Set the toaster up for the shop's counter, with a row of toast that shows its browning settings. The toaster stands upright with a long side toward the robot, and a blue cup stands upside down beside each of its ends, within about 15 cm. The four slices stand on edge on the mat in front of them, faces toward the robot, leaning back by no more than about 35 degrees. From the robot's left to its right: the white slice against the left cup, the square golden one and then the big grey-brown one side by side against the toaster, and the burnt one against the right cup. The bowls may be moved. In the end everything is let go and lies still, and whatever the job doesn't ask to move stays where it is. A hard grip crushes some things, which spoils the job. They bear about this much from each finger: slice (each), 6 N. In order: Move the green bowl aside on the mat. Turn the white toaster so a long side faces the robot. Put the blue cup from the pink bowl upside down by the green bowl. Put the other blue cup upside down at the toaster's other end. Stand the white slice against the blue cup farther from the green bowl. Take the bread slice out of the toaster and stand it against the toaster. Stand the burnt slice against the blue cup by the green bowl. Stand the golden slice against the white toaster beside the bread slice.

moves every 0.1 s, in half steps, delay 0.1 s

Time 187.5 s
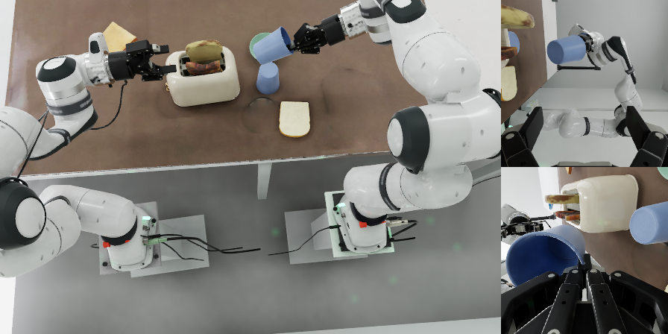C574 R514731403409539483539592502003e582651308 L442711385599500515500400501088e373656269

R422458488507506532497
R413456485506506535497
R428462490505506529497
R426462489505506529497
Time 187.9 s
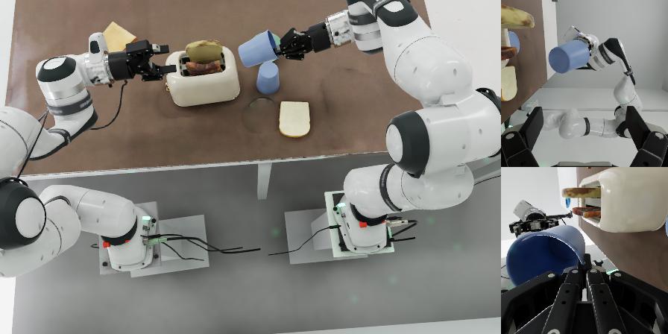C574 R503728398406528483528596500003e581651307 L442711385599500515500400501088e373656269

R421460492505506531497
R411458488506506533497
R428464496506506527497
R425466497505506529497
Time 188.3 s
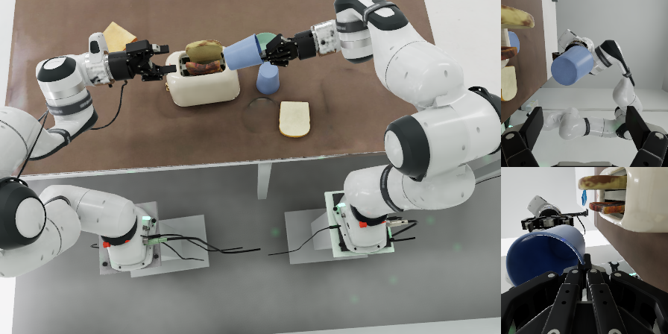C574 R492726393403517482517599499003e580651306 L442711385599500515500400501088e373656269

R424466503505508531497
R421468504505508531497
R423474505503508530497
R445480516503506522497
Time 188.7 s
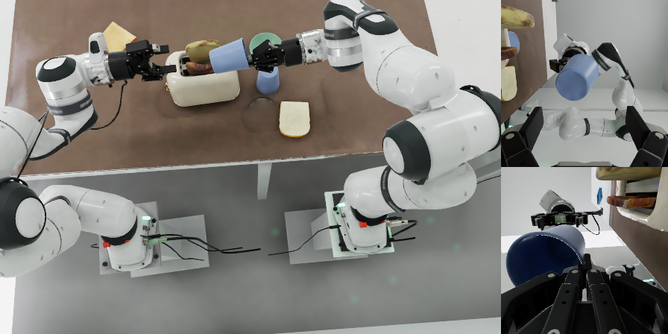C574 R482723388402506482507600498003e579651306 L442711385599500515500400501088e373656269

R453482523504508520497
R457480528504508520497
R457478530504508520497
R458480526504508520497
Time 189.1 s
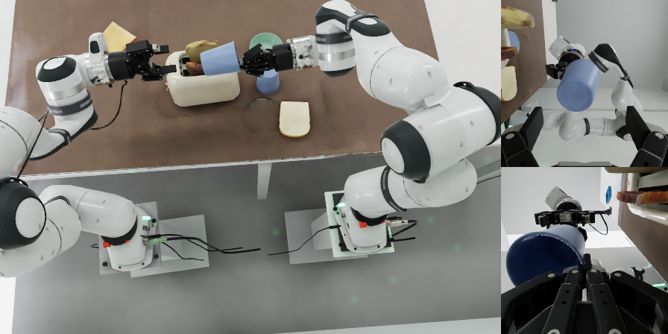C574 R476722386402501482501600497003e578652308 L442711385599500515500400501088e373656269

R462480528505508518497
R463480530505508518497
R465480531503508518497
R465480531503506518497
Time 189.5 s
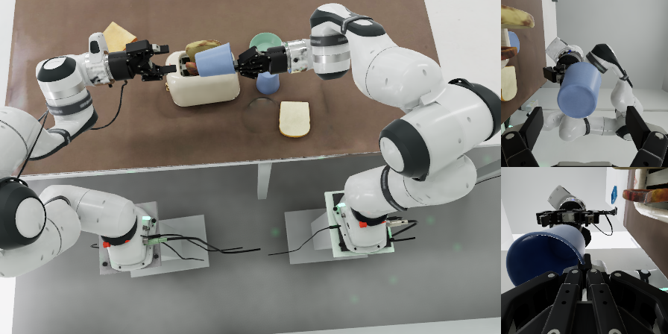C574 R472722384402497483498600497003e578652309 L442711385599500515500400501088e373656269

R467480531503506518497
R473478533505506516497
R478478537506506514497
R482476538506508514497
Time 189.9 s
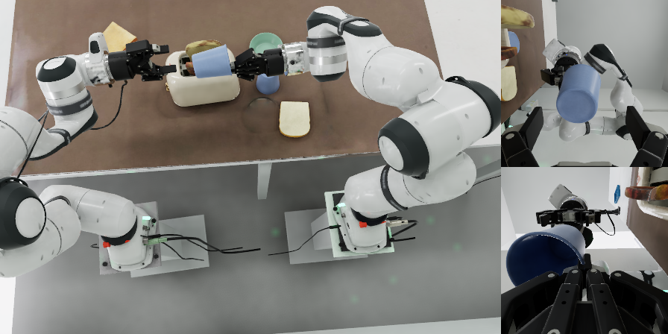C574 R470723383402495482496600496003e577652310 L442711385599500515500400501088e373656269

R482474538504508514497
R482476538504508514497
R483482532503504509497
R488490524502502507497
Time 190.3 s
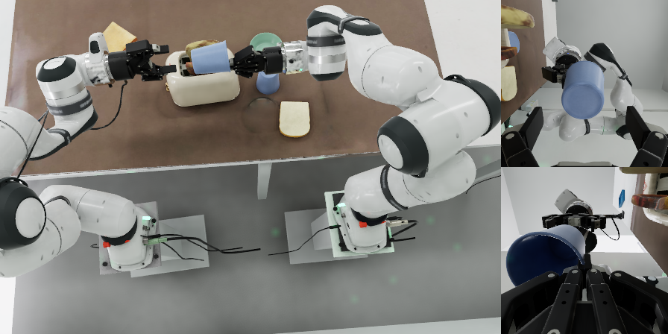C574 R469720386401492485492600497003e577652311 L442711385599500515500400501088e373656269

R491496514
R496498505
hold
R502498494
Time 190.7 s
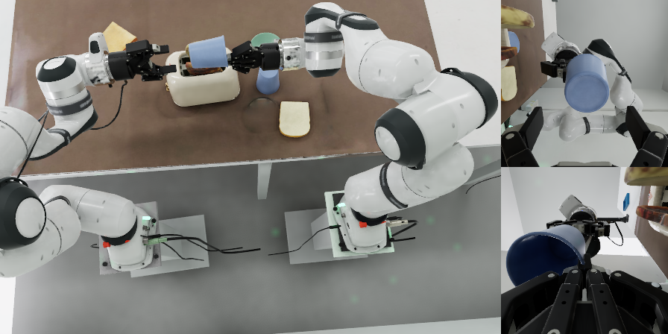C574 R468720389402489485489599498003e576653315 L442711385599500515500400501088e373656269

R504496495
R504496495
R504496495
R504496495
R504496495
R504496495
R504496495
R504498495 L512500502
R504498495 L524500503
R504502495 L550500508
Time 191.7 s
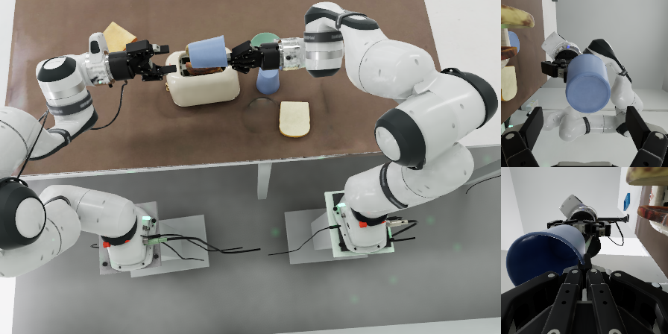C574 R468719389402489485489599498003e576653315 L442711385599500515500400501088e373656269

R503504497 L568498511
R503504497 L561498511
L557500512
L545500517
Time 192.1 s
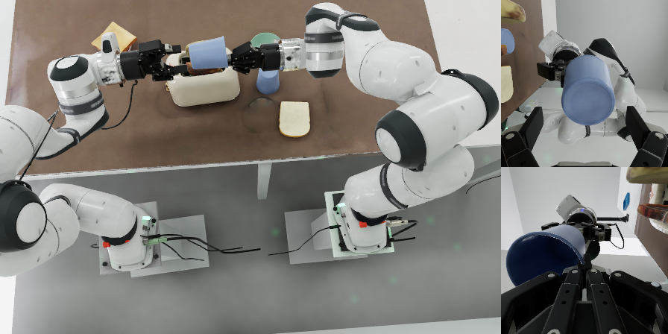C574 R468719388402489485489599498003e576653314 L451711385599501514501400501088e373655269

L542500520
L538502520
L529502522
L526504523
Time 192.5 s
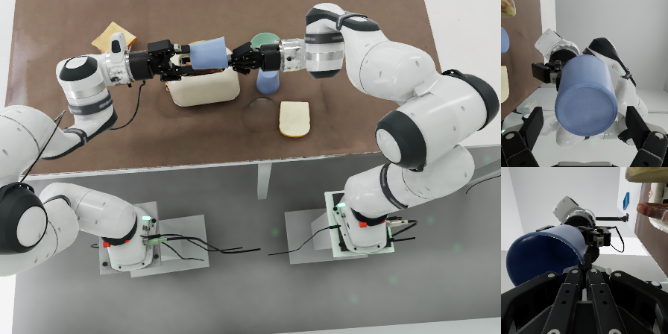C574 R468719388402489485489599498003e576653314 L456711384599501514500400502088e374655270

L524504524
L526506525
L528506524
L526506523
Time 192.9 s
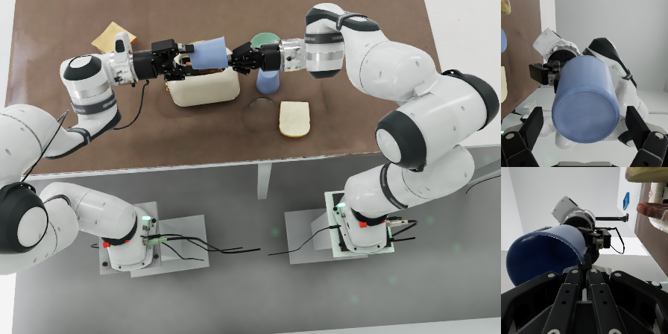C574 R468720388402489485490599498003e576653314 L459710385599501515500400502088e374655270

L524506524
L518504523
L514504523
L510504522
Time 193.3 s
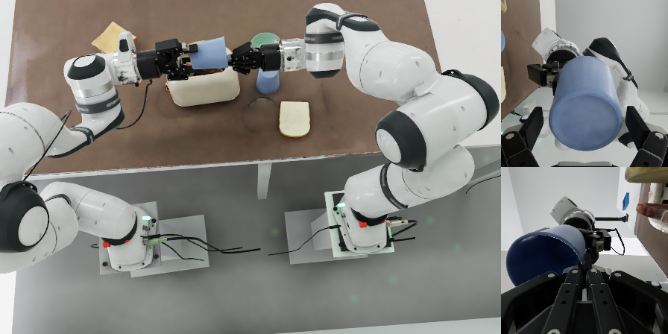C574 R468720388402489485490599498003e576653314 L461710385599501514501400502088e375655271

L510504522
L510504522505500497460
L510506522505500497460
L509506518504500499460
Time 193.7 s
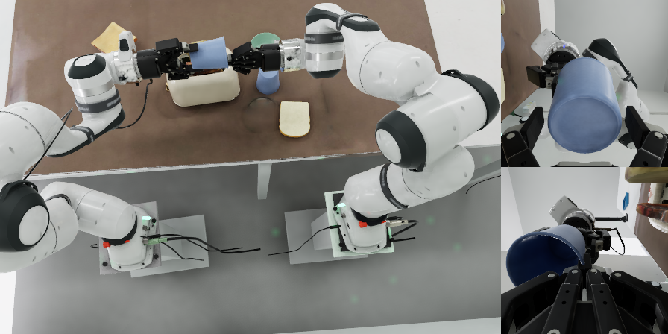C574 R468720388402489485490599498003e576653314 L461710386599500515500400501079e375655272

L506504513503502499460
R497498497 L504504508502500501460
R496498494 L503504503502500501460
R492496491 L500504500502500501460
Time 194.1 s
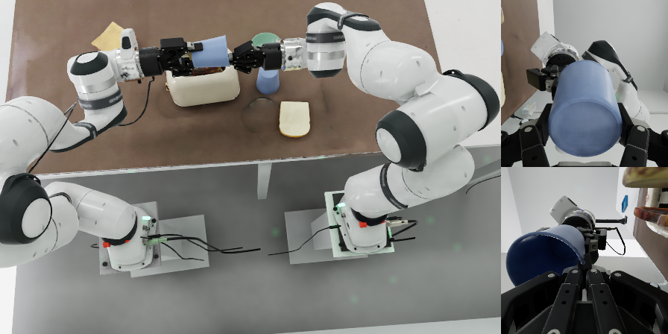C574 R469720389401490487490599498003e577653314 L462711388599500515500400501068e376654275

R493496489
R493496489
R493496489
R493496489
R493496489
R493496489
R493496489
R493496489
R493496489
R493496489
R493496489
R493496489
R493496489
R493496489
R493496489
R493496489
R493496489
R493496489500496500537
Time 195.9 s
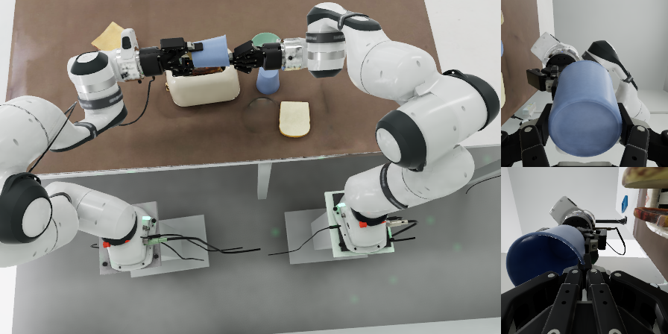C574 R469720389401490487490599498003e577653314 L462711388599500515500400500068e376654275

R493496489500496500537
R492496491500496500536
R501502503500500500522
R508506513500504500509 L496490499
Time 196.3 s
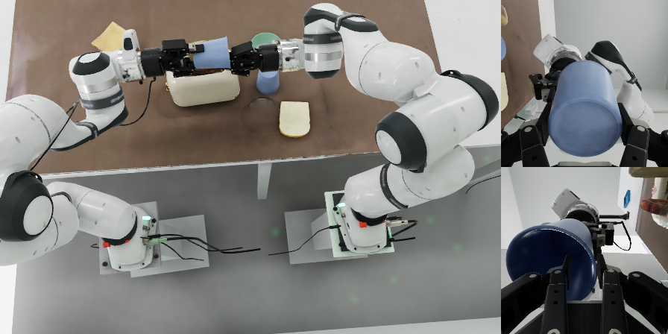C574 R467719386402489484489599498036e576653313 L463712388599500514501400499068e376654276

R512508516 L494488498
R512508514 L495488496
R510508514 L495490496
R506508508 L495492496
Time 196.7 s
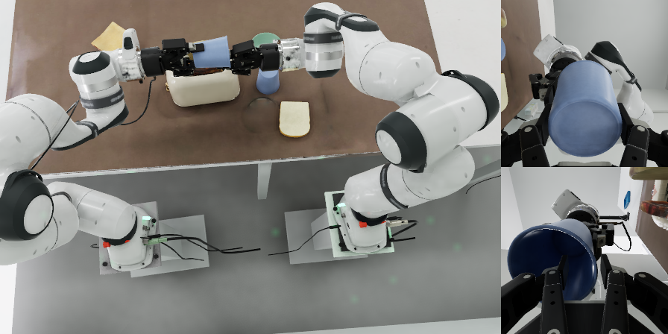C574 R467719387402489485489599498040e576653313 L463712388599500514500400499068e376654276

R503508503 L496492494
R500508500 L496494494
R498506499 L496494494
L496496494
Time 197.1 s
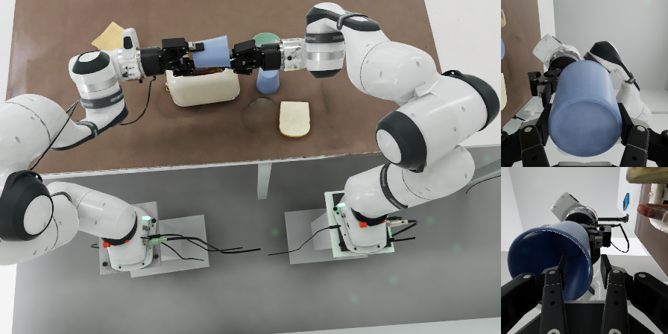C574 R468719388402489486490599498040e577652313 L462711388599500514500400500068e376654276

L497498495
R510502503 L485502493
R522504505 L471506491
R552506508 L445508487498500512490
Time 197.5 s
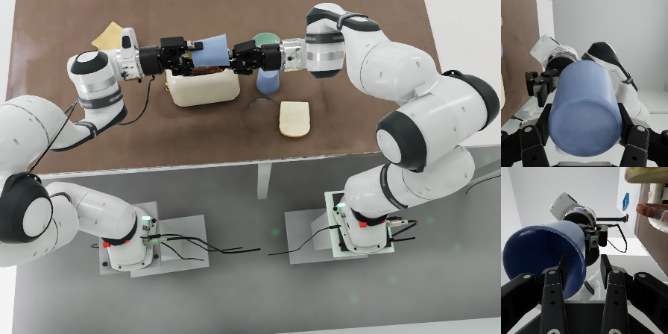C574 R469720388402490486490599497040e577652314 L462710388599500515500400500068e376654274

R579508510 L422508481497502522490
R571506502 L431504480498504520490
R572504498 L423502479497502528490
R568502492504494499500 L419508478495504536490
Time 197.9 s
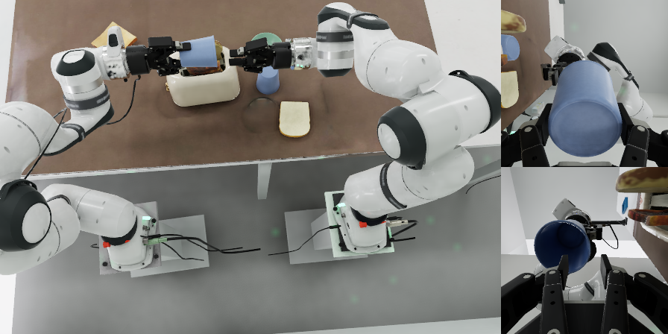C574 R477721392401489488489599497040e578652314 L452711388598508516507400502068e375655270

R556500489504494499500 L428512481495504534490
R540496486504494499500 L420512489496502539490
R524494483503494499500 L416516494495502541490
R511494478503494497500 L427516498495502536490
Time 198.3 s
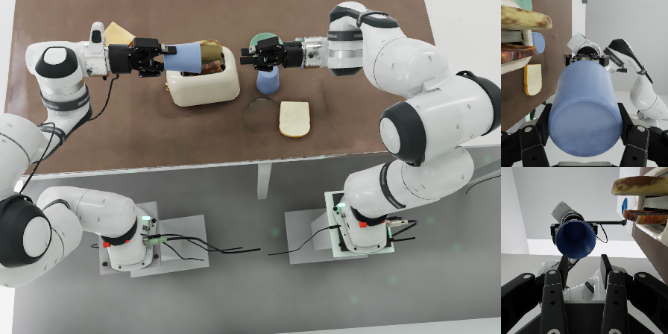C574 R484722393401488488489599497040e579652315 L441712385596524515524403504068e376657262

R507492479503494497500 L420518500494502538490
R509492480503494497500 L416524499495502542490
R509492480503494497500 L427522500495504536490
R507492483 L422526500494504538490
